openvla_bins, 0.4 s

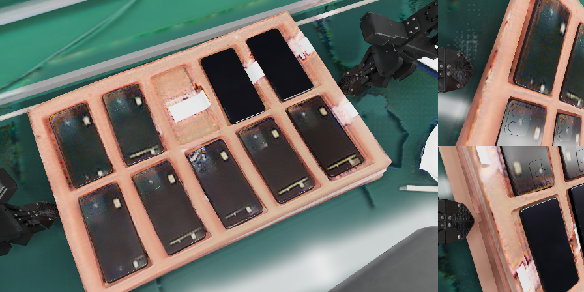R 258 -122 897, -49 37 79, -10 -92 38, 0. L -310 125 805, 41 -6 91, 70 66 -27, 0. Camera 839, 0 -38 -93

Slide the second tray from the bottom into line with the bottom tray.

128 130 135 128 128 128 0 128 131 135 128 128 128 0
